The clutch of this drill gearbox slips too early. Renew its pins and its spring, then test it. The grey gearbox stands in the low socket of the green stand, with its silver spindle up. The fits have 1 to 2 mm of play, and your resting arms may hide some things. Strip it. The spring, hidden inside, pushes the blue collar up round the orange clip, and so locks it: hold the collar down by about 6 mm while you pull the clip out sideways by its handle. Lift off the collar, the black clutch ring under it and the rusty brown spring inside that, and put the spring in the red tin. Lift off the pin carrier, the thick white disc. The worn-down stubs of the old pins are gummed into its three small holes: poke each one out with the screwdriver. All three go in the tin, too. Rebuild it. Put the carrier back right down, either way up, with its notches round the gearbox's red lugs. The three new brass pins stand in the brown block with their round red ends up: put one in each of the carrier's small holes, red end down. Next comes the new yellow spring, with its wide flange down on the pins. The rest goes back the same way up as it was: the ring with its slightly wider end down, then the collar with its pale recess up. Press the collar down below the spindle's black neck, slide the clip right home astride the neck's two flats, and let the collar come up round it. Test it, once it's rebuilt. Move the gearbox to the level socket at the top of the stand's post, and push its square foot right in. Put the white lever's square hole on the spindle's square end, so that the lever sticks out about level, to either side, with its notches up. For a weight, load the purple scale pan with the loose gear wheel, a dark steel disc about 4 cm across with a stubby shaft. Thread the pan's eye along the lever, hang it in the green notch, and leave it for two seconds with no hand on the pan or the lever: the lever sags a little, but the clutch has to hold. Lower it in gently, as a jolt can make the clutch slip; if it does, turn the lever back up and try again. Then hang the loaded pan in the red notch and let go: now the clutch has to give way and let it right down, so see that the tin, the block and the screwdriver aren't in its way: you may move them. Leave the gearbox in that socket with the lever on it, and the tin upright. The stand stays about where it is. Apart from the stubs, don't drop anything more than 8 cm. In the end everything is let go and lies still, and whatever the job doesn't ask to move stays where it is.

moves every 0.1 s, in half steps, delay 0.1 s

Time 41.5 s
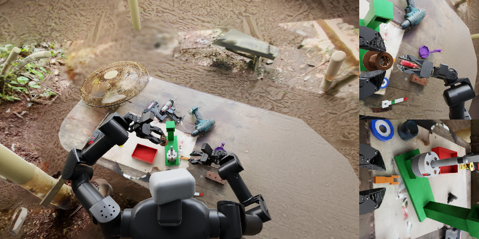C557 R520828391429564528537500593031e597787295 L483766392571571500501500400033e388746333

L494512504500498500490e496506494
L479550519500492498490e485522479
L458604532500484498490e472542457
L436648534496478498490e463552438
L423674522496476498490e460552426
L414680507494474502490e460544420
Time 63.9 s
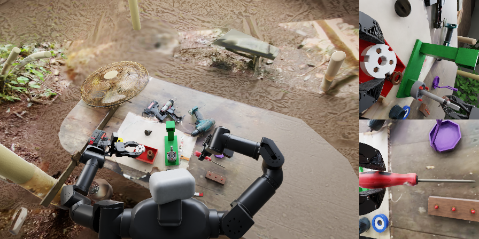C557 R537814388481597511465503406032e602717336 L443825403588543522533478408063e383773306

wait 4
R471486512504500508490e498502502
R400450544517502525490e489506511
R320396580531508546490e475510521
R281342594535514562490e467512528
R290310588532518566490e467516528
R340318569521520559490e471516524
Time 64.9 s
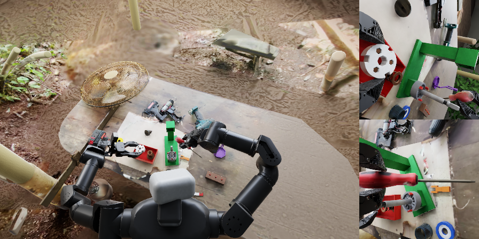C557 R501789403451581533456509411032e598718339 L443825403588543522533478408063e383773306

R404374541510516540490e481512515
R465448518503508516490e492506506
R494490504
hold
hold
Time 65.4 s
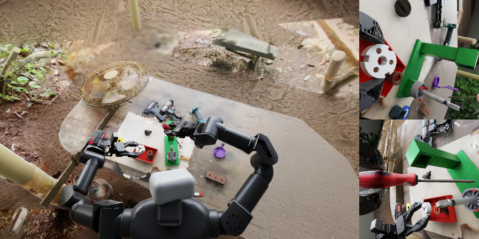C557 R484769410437565543447505415032e593721343 L443825403588543522533478408063e383773306

hold
R488504507502500502490e494510504
R451520517508500506490e473532520
R401536521515500511490e446562535
R356548512517498517490e420594540
R330544497518500527490e404618533
R321530480514504535490e395632518
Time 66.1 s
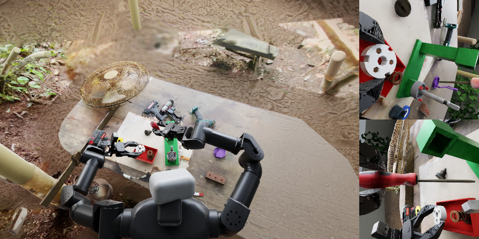C557 R462774416432552552445511417032e582734348 L443825403588543522533478408063e383773306

R334516465508508540490e394632498
R362500462504512540490e405618483
R402494467500512532490e425592476
R445494479499508520490e453558479
R480496493499504510490e481524489
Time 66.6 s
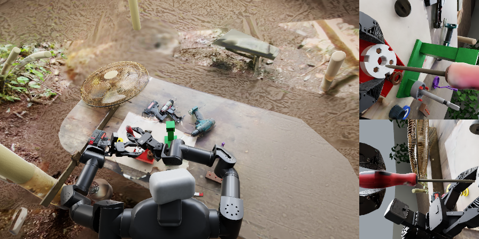C557 R428774409425526561437499422032e560760348 L443825403588543522533478408063e383773306

hold
hold
hold
hold
R504512500498500492490
R506524496495498486490
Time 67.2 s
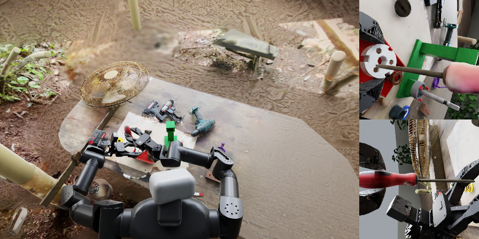C557 R427775409425525561436497423032e558763347 L443825403588543522533478408063e383773306

R504516498497498488490
R502510498
R500508498
R502510496e504492504
R502510498e506490504
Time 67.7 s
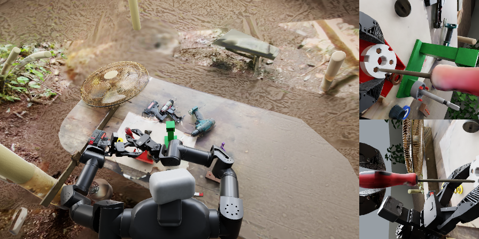C557 R427778408426531560437500423032e557761348 L443825403588543522533478408063e383773306

R504518498
R504522496
R506526496
R506528494
R500504498
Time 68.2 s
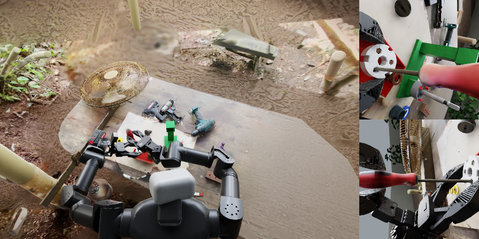C557 R428782408427531561436500423032e559761348 L443825403588543522533478408063e383773306

R496482502
R492460506
R494458508e495468514
R495478516e493472512
R493496524
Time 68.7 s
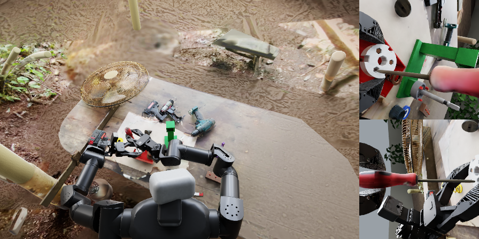C557 R427777409426531560437499423032e558758349 L443825403588543522533478408063e383773306

R495510520
R495506520
R495506524
R497506522
R497504514
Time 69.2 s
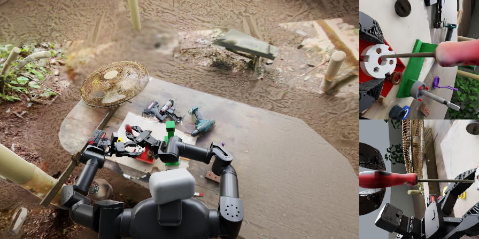C557 R426779414427531560437500423032e556756350 L443825403588543522533478408063e383773306

R497504510
R498506506
R500508502e502490504
R500510498e502490504
R504512500
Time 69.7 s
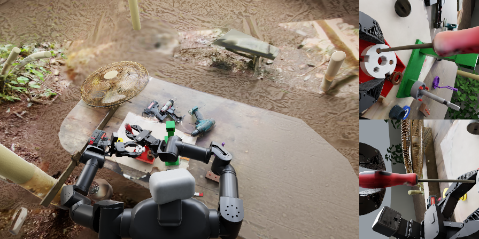C557 R425780416426531560437499423032e555756350 L443825403588543522533478408063e383773306

R506516498
R506522496
R506528494
R504528494
R500504498
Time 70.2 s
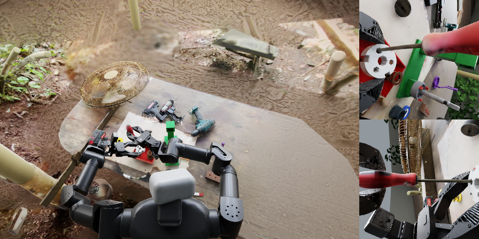C557 R427784416427531561436500423032e556756350 L443825403588543522533478408063e383773306

R496480502
R492460506
R492458506
R506472502
R522486497e524484505
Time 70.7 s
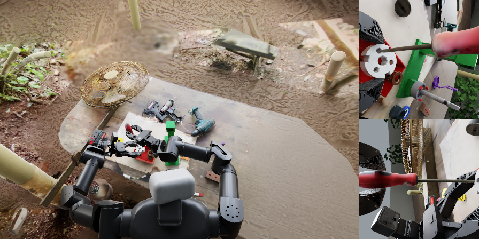C557 R426779416426531560437500423032e556754351 L443825403588543522533478408063e383773306

R522494493e524486503
R522496493
R523494489
R522496493
R514498493
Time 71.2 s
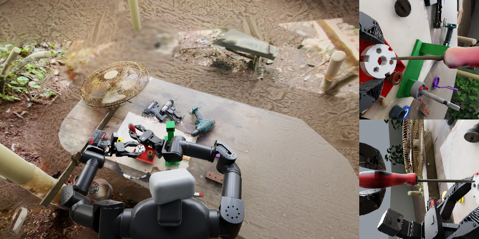C557 R432778415427531560436500423032e561752351 L443825403588543522533478408063e383773306

R512498493
R508502496
R504506496
R502508496
R502510496
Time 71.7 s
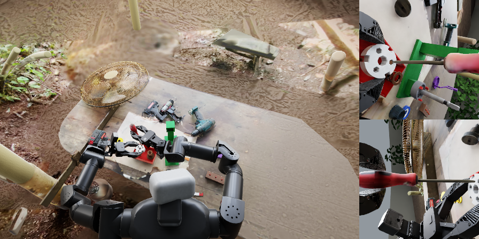C557 R434778414427531560437500423032e564753350 L443825403588543522533478408063e383773306

R504516494
R504520494
R502516496
R502516494
R504518494
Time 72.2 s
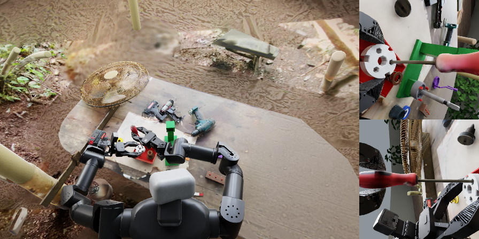C557 R434781413427531561436500423032e564754350 L443825403588543522533478408063e383773306

R504520494
R498498498
R494476502
R492460506
R492458508
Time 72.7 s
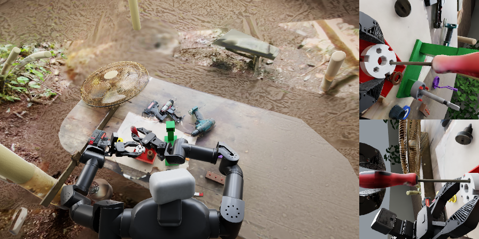C557 R434781413427532560437500423032e564754350 L443825403588543522533478408063e383773306

R496474506
R498488502
hold
hold
R504494502498502502490e504502500
R521480511493510512490e518508495
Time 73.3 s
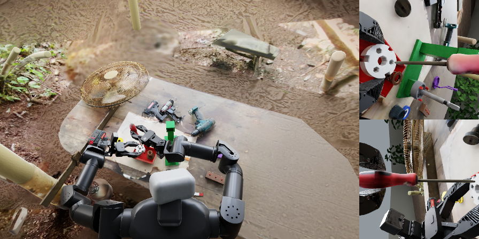C557 R434777414427531560436500423032e565753350 L443825403588543522533478408063e383773306

R547464523483520527490e537518486
R582454536476528537490e557528477
R617450546470538544490e572534466
R653454554465548548490e582536455
R685466552459554550490e591534445
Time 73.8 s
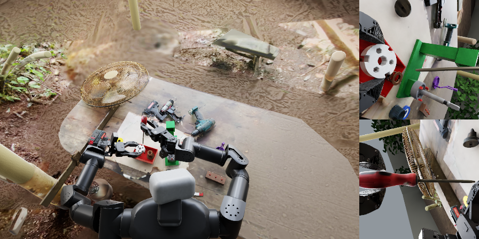C557 R454766423436524573424465445032e576757345 L443825403588543522533478408063e383773306

R715488544455560551490e597528435
R734512527450562547490e598520425
R736538499448562541490e596510417
R731552469446560535490e591498413
R709564436444556531490e585486413
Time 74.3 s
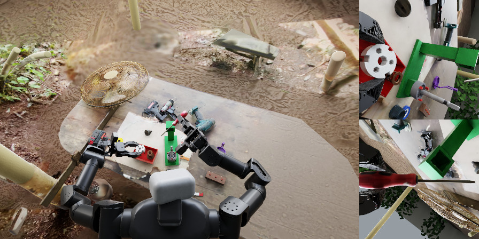C557 R511769430470541586436424513032e600762327 L443825403588543522533478408063e383773306

R686566414445552525490e575476416
R653566395449544519490e566468422
R622558389453536513490e554462429
R594548391458530508490e543462442
R569536404466524506490e534464454
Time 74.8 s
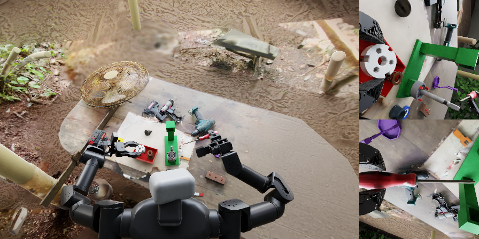C557 R553786406493575566468436570032e616755309 L443825403588543522533478408063e383773306

R544526423474516503490e522470467
R525512453484508501490e513482479
R509502481e506492492
hold
hold
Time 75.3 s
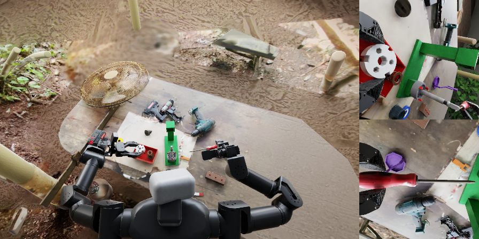C557 R561791393497585553478448582032e621750302 L443825403588543522533478408063e383773306

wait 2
R510524499494506502490e500502500
R538584494474520509490e496510502
R573654478451540517490e492520504
R596694455439554517490e488526507
R596696431437558515490e488526507
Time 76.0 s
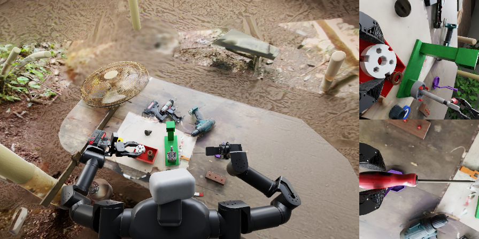C557 R571811390497595532499468595032e620752303 L443825403588543522533478408063e383773306

R582664421447550511490e490522505
R553602441466534506490e492516502
R523542475486514501490e496508500
R504510496
hold
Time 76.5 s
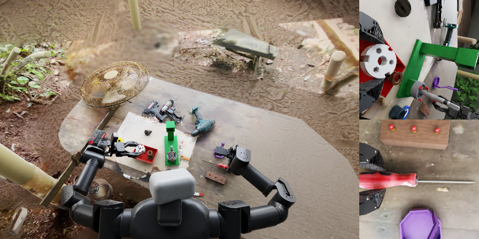C557 R584839377496600502529500596032e618756304 L443825403588543522533478408063e383773306

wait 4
R500504500
R500508500
R500510500
R500510498
R500510498
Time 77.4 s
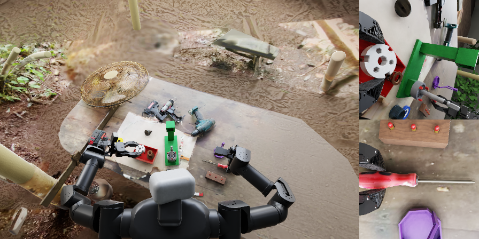C557 R584840377496600502529500596032e618757304 L443825403588543522533478408063e383773306

R500500500
hold
R500500498
hold
R500500500500500500524
R500500500500500500524
R500500498500500500521
R500500498500500500509
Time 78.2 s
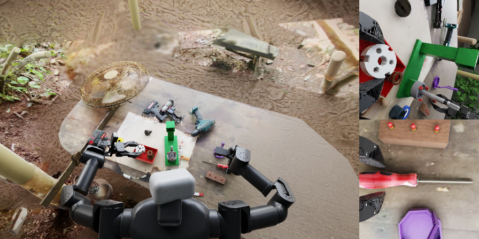C557 R584840377496600502529500596050e618757304 L443825403588543522533478408063e383773306

hold
hold
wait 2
R500454500
R502410500
R503410510504500500470
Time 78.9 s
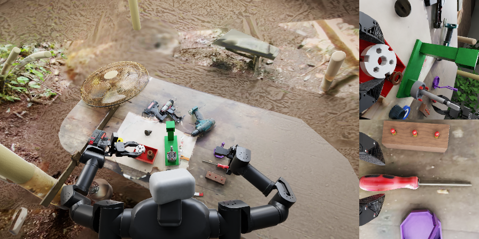C557 R584835376496600500529501596055e619755304 L443825403588543522533478408063e383773306

R502438508504500500471
R500472502500500500477
R500488504500500500492
hold
hold
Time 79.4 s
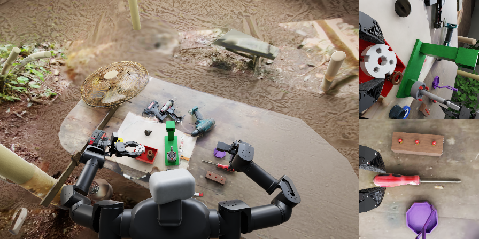C557 R585824377496600502529500596026e620750304 L443825403588543522533478408063e383773307

hold
L520478503502508500490e505498512
L570426504506524500490e514492537
L624358503514542499490e528484567
L650312492522554503490e537472586
L639304478525554509490e539460590
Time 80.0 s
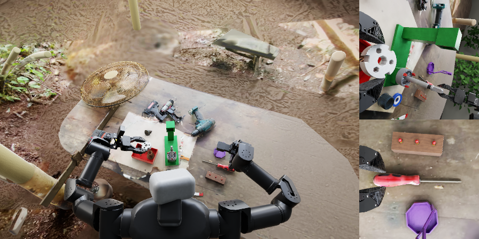C557 R585825377496600501529500596026e620750304 L458808402590543505514483402063e386771314

L611330470523546511490e534456578
L569386474517528509490e525468551
L529452488508512504490e511486521
L508490498
hold
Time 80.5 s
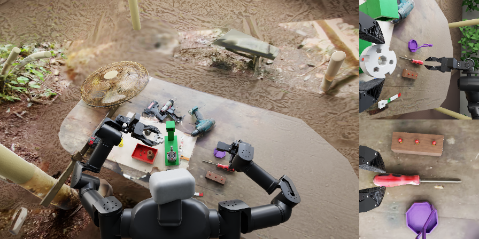C557 R585825377496600501529500596026e620750304 L477779397586549487488496401063e393764328

hold
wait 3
L540514490504510502490e519506511
L608542466510528505490e554518533
L630550451512534505490e564520537
L576528466506520502490e537510520
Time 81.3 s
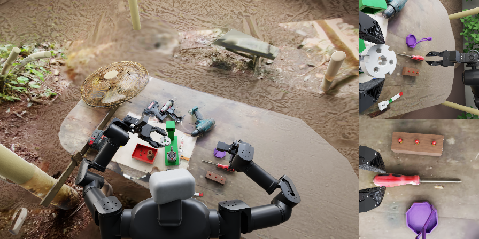C557 R585825377496600501529500596026e620750304 L489784393583551480476500403063e397766331

L518508493
L498500504
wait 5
L500506500498502500490
L500510500
L502520498
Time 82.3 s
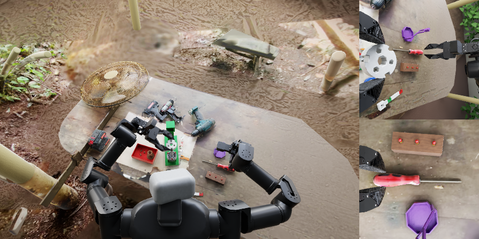C557 R585825377496600501529500596026e620750304 L495787391582552476471501404063e401767333

L504526496
L504532496
L504530496
L502530498
L502532498
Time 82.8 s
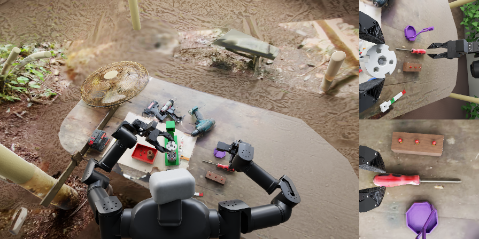C557 R585825377496600501529500596026e620750304 L495793391582552475470501405063e402769332

L502532498
L504532496
L504530496
L502530496
L502530498
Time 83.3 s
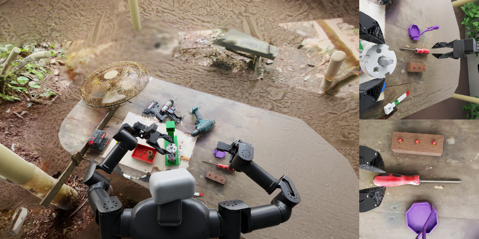C557 R585825377496600501529500596026e620750304 L495800391582552475470501405063e403771331

L502532498
L504532496
L504532496
L504532496
L502530496
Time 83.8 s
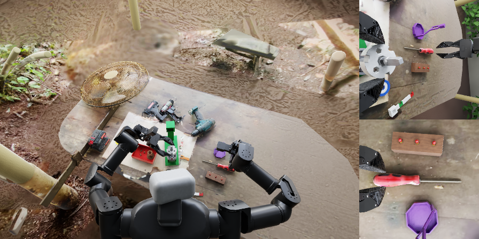C557 R585825377496600501529500596026e620750304 L495807391582552475470501405063e404773330

L502520496
L502518498
L504520498
L504520498
L502518496
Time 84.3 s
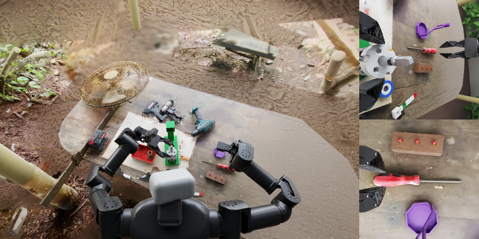C557 R585825377496600501529500596026e620750304 L495812391582552475470501405063e405775329

L502518498
L502518498
L504516496
L504514496
L502514496
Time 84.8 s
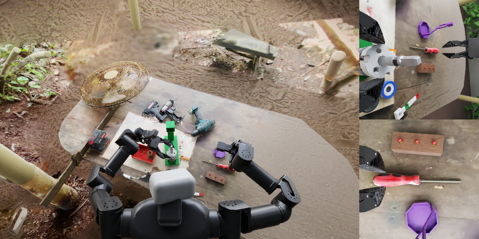C557 R585825377496600501529500596026e620750304 L495815391582552475470501405063e406776329

L502512498
L502512498
L504512498
L504512498
L502512496
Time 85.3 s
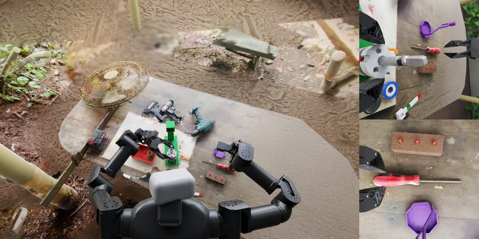C557 R585825377496600501529500596026e620750304 L495817391582552475470501405063e406776329

L502512496
L502512498
L504512498
L504512498
L502514498
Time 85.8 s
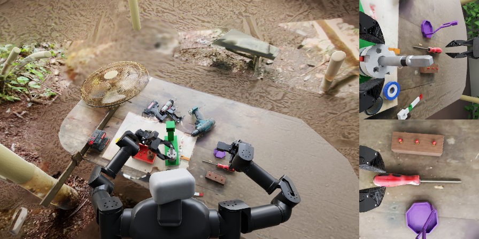C557 R585825377496600501529500596026e620750304 L495820391582552475470501405063e407777329

L502510498
L502506498
L502502498
L502502498
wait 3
L502500498500500500516
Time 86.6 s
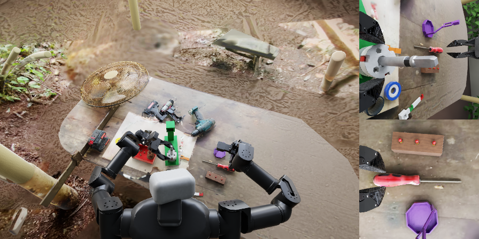C557 R585825377496600501529500596026e620750304 L495821391582552475470501405063e408777328

L502500498500500500516
L502500498500500500514
L500500500500500500507
hold
hold
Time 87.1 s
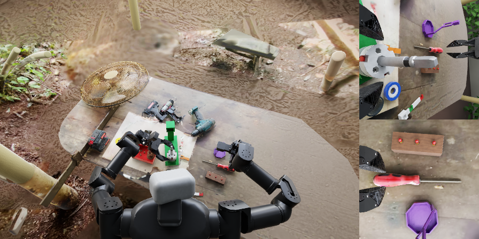C557 R585825377496600501529500596026e620750304 L495821391582552475470501404077e407777328

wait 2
L482478505
L462456510
L451442519
L451440519
L451434517502500500460
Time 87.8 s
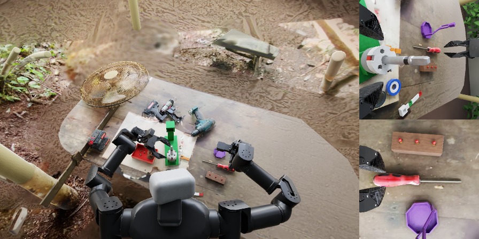C557 R585825377496600501529500596026e620750304 L489813393582552475470500405077e404774329

L449428519502500500460
L453442519500500498460
L459458516496498496472
L480470505485494487485e486484503
L502472498477490479492e492494498
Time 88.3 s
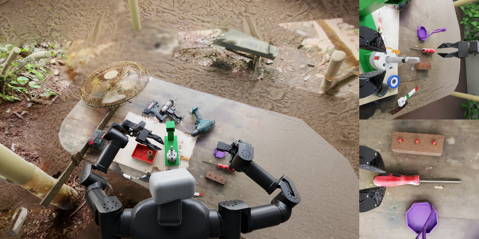C557 R585825377496600501529500596026e620750304 L479800396583548474470499405030e400769330

L508482494473490477500
L510480491473490475500
L512478491473490473500
L512478491473490473500
L512478491473490473500
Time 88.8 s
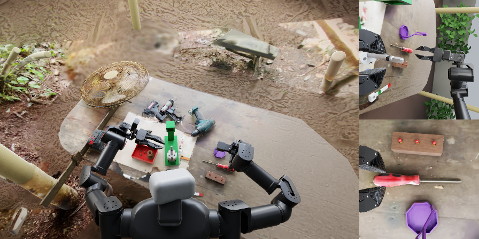C557 R585825377496600501529500596026e620750304 L481793394594522473476482404025e399771328

L512478493473490473500
L514478493473490475500e499514486
L514478491473492475500e497514482
L509482489473492475500
L511480489471490474500
